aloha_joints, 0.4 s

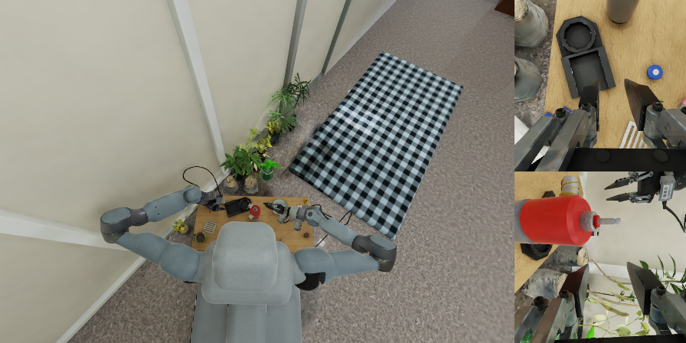R joints -26 17 -54 108 -50 19 20, 350 -86 323, 33 88 -35, 11 33 94, 42. L joints -17 -22 85 -108 -38 22 35, 348 175 253, 3 -46 -89, -99 -11 2, 25. Camera -4 -20 1557, 42 -1 -91, 2 -100 2
[-0.294, -0.375, 1.481, -1.892, -0.660, 0.376, 0.610, 0.25, -0.458, 0.291, -0.941, 1.881, -0.881, 0.336, 0.347, 0.41]

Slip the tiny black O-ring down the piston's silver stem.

[-0.117, -0.394, 1.463, -1.687, -0.576, 0.333, 0.554, 0.24, -0.458, 0.291, -0.941, 1.881, -0.881, 0.336, 0.347, 0.41]
